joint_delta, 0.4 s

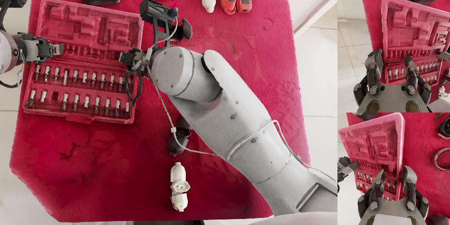R joints -60 -106 50 -70 -61 43 49, 454 155 36, 47 37 -80, -2 -91 -42, 46. L joints 73 -48 -79 -87 29 -2 -58, 470 342 38, 46 -31 -83, -10 -95 29, 58. Camera 154 192 707, 25 -17 -95, -2 -99 17

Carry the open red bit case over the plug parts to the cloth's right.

R515501485462491521543498 L500510486462477514470497
